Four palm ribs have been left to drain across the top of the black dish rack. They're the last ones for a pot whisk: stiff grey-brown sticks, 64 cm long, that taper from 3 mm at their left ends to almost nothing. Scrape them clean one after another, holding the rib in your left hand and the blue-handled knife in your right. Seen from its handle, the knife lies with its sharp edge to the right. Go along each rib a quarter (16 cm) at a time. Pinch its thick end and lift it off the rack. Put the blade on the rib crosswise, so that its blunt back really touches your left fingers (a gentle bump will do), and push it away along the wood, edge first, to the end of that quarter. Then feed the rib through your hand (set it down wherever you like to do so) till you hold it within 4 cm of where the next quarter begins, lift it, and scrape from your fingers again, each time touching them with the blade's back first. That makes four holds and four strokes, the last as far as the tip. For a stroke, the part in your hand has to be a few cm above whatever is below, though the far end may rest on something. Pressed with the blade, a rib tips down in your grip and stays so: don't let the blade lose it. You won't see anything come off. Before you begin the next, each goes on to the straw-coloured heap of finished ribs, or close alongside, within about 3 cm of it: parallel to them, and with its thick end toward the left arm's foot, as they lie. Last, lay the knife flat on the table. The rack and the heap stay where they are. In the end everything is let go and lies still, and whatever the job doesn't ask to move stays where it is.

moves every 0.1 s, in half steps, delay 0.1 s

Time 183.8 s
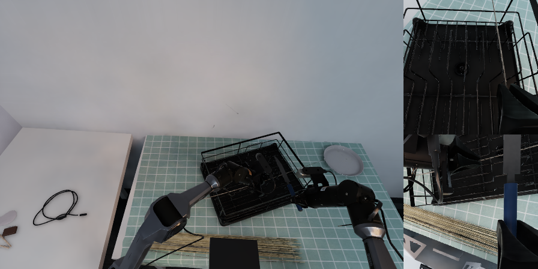C551 R584678323472591530596524517015 L564699350564575520529500404004

L498504500
L498504500
L498504500
L498486500502500498500
L498468500502500494500
R480506501498498500490 L492450497503504490500
R458512505496494498490 L485438493505508486500
R444518506496492496490 L477440490503514486500
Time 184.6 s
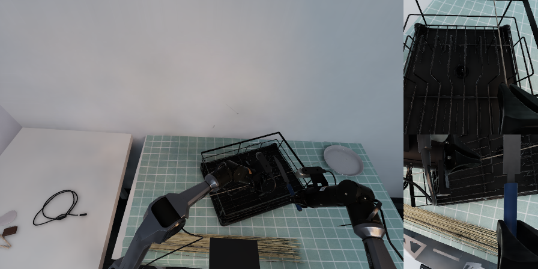C551 R582678323471591530595524518015 L564695349566573520528500404003

R444524506494492494490 L471446490503516488500
R466520504494496494490 L477466494501512492500
R488516503496498496490 L487482493500506496500
R500510502 L496492494
R506508502 L500496496
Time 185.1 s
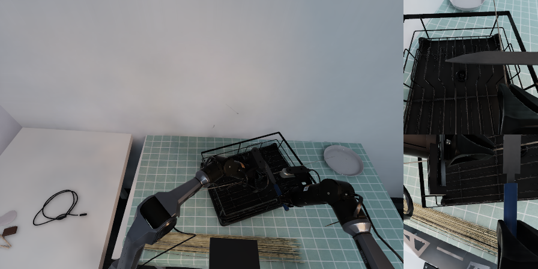C551 R573680324471592527595524521015 L560688349571568517521502402003

R506508500 L500496496
R506508500 L500496496
R504508500 L500496496
R504506500 L500496498
R502504498
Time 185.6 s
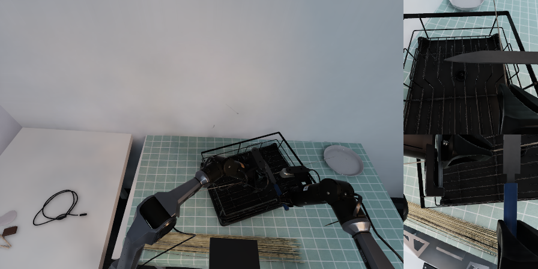C551 R574681324471592527595523521015 L560687348571568516521501402003

hold
hold
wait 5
R496518498
R494534496
R486534497
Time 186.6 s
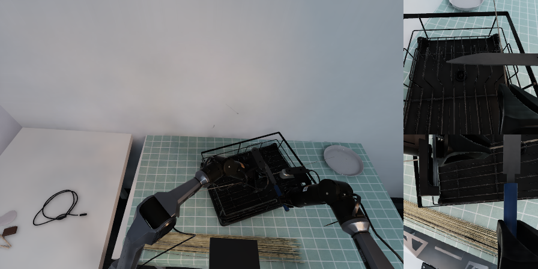C551 R574683324472592526595523521015 L560687348572568516521501402003

R480524499
R470510498
R464508495
R474506494
R488504495
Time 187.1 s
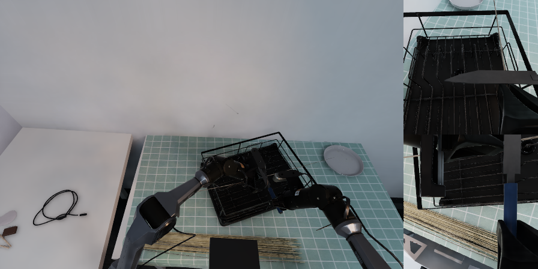C551 R569686324472592528595522522015 L559688348571568515521500402003

R512502497 L504496498
R530502502 L504496498
R549502507 L504496498
R559500508 L504498498
R567502511494500502490 L502496500
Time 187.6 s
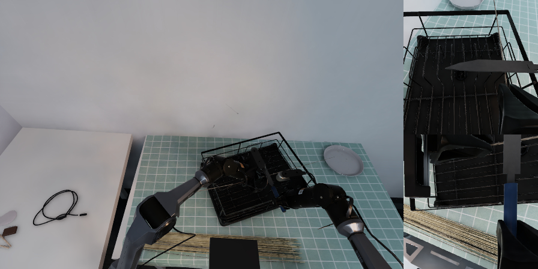C551 R574687325473592529595521522015 L559688348571569515521500402003

R573504513494500502490
R575508515494500502490
R575510515494500504490
R575514515494500504490
R575514515494500504490 L500498502500500498507
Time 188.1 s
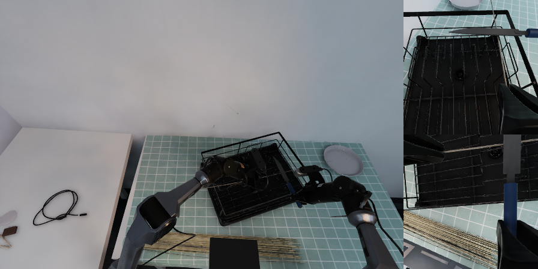C551 R591688329474592529596520522015 L560688348571568515521500402003

R575518517496500504490
R575518517
R567518517
R559514516
R535506510
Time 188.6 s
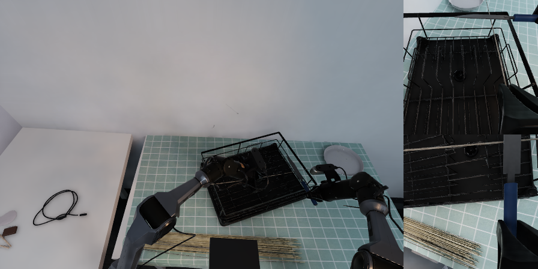C551 R607692333474593527596521521015 L560687348572568515521499402003

R512500503
R498496500
R494494500498500506490
R494494500498500506490
R494494500
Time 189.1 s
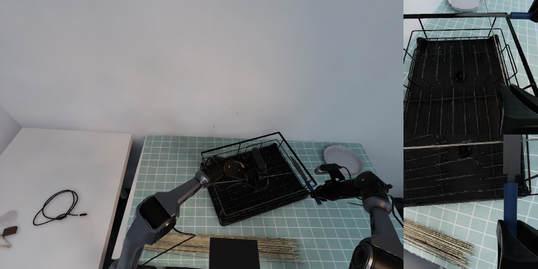C551 R611693334474593527595521521015 L560687348572568515521500402003

R496496500
R498496500
hold
hold
hold
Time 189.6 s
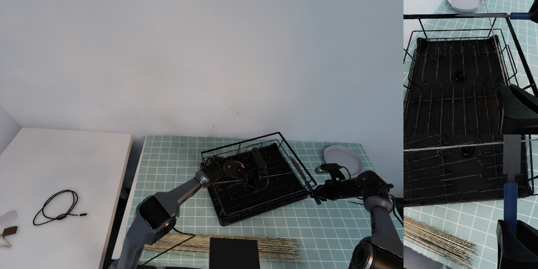C551 R610693334471592526595523521015 L560687348572567515521500402003

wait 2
R504484496502504500490 L495512480502496498500
R508468493502508500490 L487522461502492494500
R498454470504524502490 L482532443503488490500
R484442449508538501490 L485534429505488486500
R475440434508548501490 L490534437505488488500
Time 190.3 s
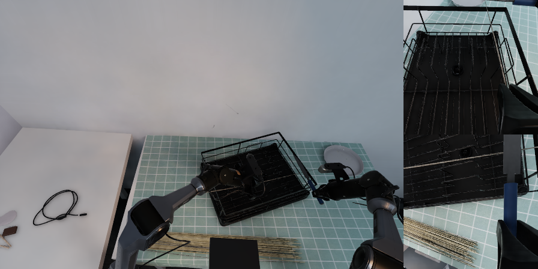C551 R610688332473592530596523515015 L556691342573565520526500404003

R469444428508552503490 L493534450504490494500
R473454436506546504490 L498536470500494504500
R480464445504538502490 L499540484497498512500
R492482465500524500490 L499534490495500510500
R498494478500512498490 L499528492497502508500
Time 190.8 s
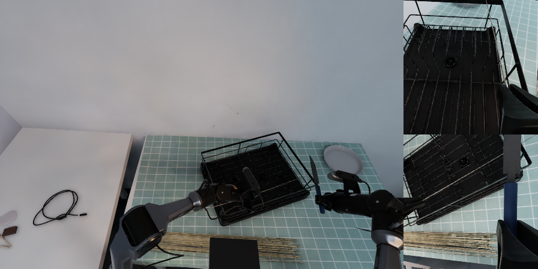C551 R605677320481589541596526488015 L555696335573563525532501405003

R501502488498506498490 L503522492496502506514
R501504492 L503520492496504506513
R503504492 L503518490498504504508
R503504492 L505514490498504504500
R502502494 L505510492
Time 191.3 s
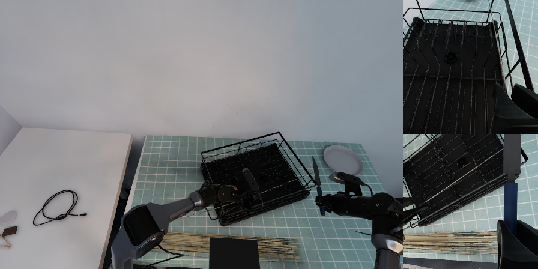C551 R605677319482589541595526484015 L554698335571565525532501405015

L504508494
L518486503
L533466510
L560462522
L578468529
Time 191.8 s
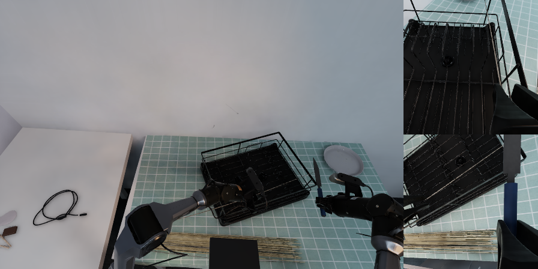C551 R605677318483590541595525484015 L559697335571566524531500405016

L599482535500498500500
L609492539
L603496537500496500500
L590496532
L568496525
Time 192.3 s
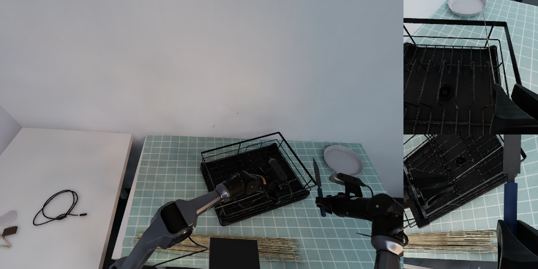C551 R605677318483590541595525484015 L580694343572565524531501405016

L552496520
L527498512
L510498505
L500496502
L500494502
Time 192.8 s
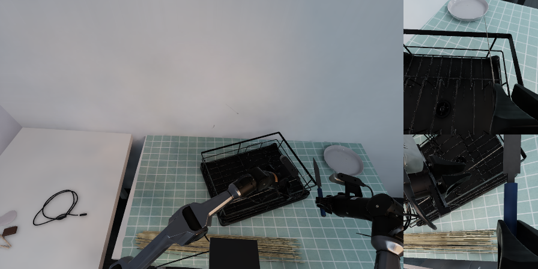C551 R605677318483590541595525484015 L589694346571566524532501405016

L500492502
L500492502
L500492502
L500494502
L500494502
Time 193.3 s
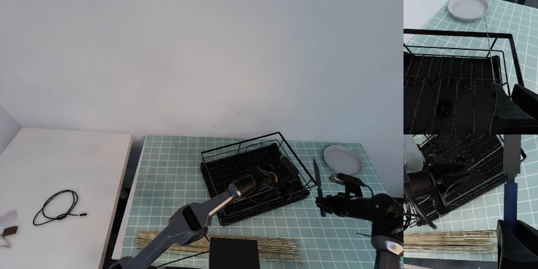C551 R605677318483590541595525484015 L589694346571566524532501405016

L500496500
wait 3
L501512510500498498500
L501524520
L505534520
L507546518
L507540514
L503528512
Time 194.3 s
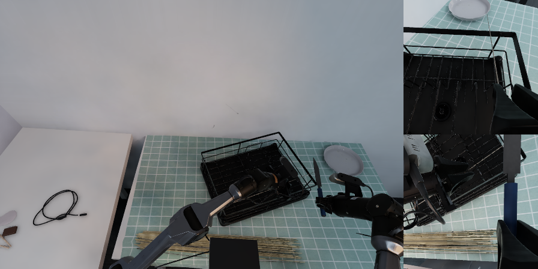C551 R605677318483590541595525484015 L590698347571566525533501405016

L499516510500500498495
L499504510500500498495
L497502510500500498495
L497498508500498498495
L496502504500500500495
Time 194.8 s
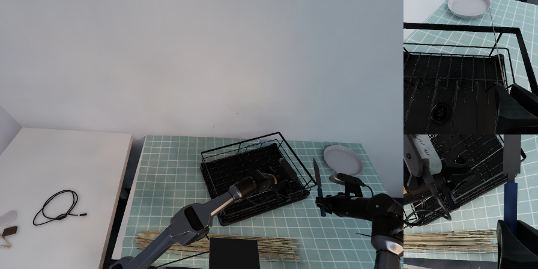C551 R605677318483590541595525484015 L590700348571565525532501405008

L498502502500500500495
hold
hold
hold
hold
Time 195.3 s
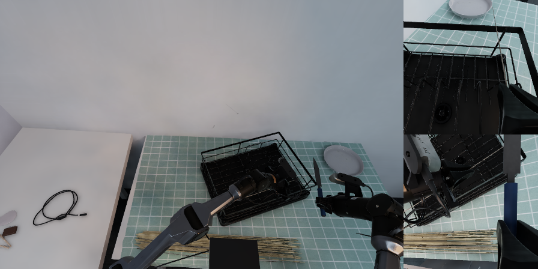C551 R605677318483590541595525484015 L590701348572565525533501405003

L488480495500500500507
L473458490500500498500
R479502511498490498490 L463440489
R457506523496480498490 L461424491503500492500
R438508534494472498490 L463432509503516488500
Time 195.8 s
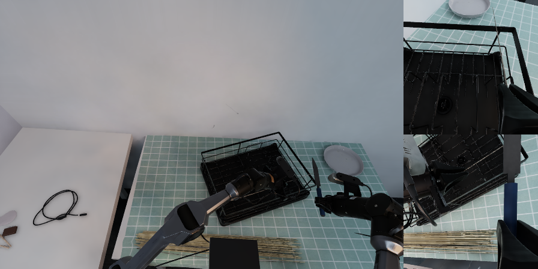C551 R603677319483590540596525486015 L585695346571566524532500405003

R433510541492468499490 L465446522503534486500
R435510543492470499490 L470466532503542488500
R439512540492472497490 L472478528503544490500
R462508529494482498490 L487492513502530494500
R483504515496492498490 L496504498498518498500
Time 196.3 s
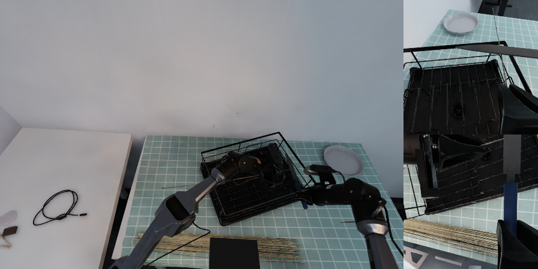C551 R590679326476592532597523506015 L578684353581558511513501401003

R497502508 L505510488496508502500
R500502506 L505510488498506502500
R500502506 L505508492
R500502506 L505508492
R500502504 L503506492
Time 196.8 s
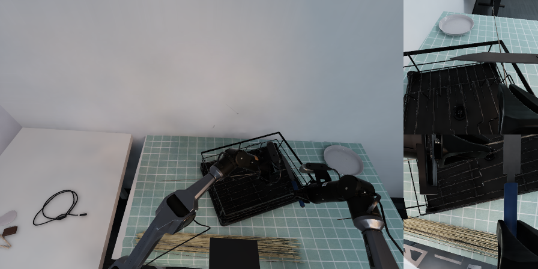C551 R588679327476592531597523507015 L578685353581558507508501400003

L504504494
L504502494
L504502496
hold
hold
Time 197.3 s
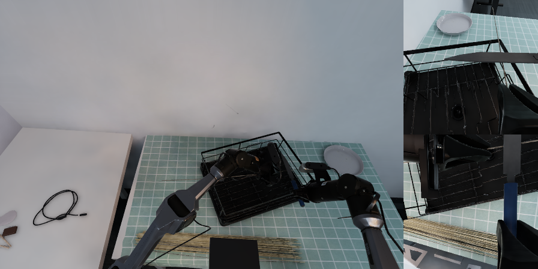C551 R589679327476592530597523508015 L578685353581558506507500400003

hold
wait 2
R490514501
R482526503
R476530502
R476526502
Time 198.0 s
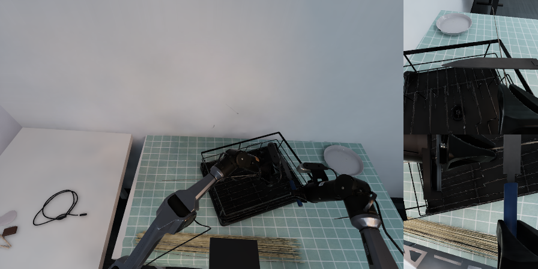C551 R587681328476592530597523508015 L578685353581558506507500400003

R472518502
R468512502
R476510500
R488510497
R516508497
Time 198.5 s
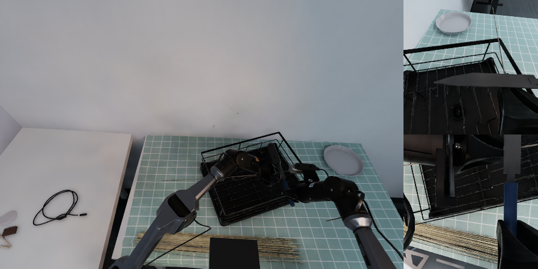C551 R582683329477592531597522507015 L578686352581558506507500400003

R538508497 L500496500
R558506498 L500494500
R568504497 L500496500
R574500501498502502490 L500496500
R578502501498504504490 L498496502
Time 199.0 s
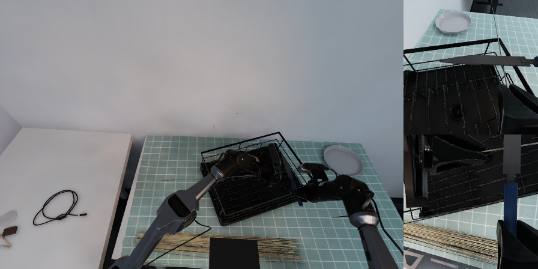C551 R591683329478592531598521507015 L578686352581558505507500400003

R582504502498504504490 L498496502
R582506502498504504490 L498496502
R582510502498504504490 L498496502
R582512502498504504490 L500496502
R582512504498504504490 L500496502
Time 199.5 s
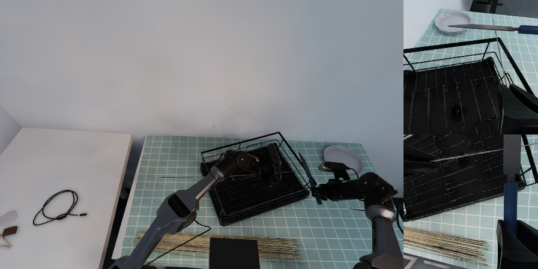C551 R609684331479592532598522502015 L578686352581559505507499400003

R581512504498504504490 L500494502
R573510505500504504490 L500494502
R564508504500504504490 L500496502
R538502501
R516500499
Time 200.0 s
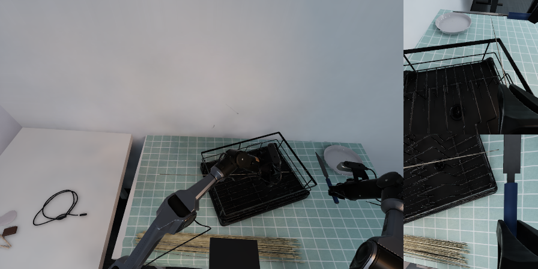C551 R626687333481592533598521498015 L578686352581558506507500400003

hold
R496496496
R496496496
R496496498
R496498498
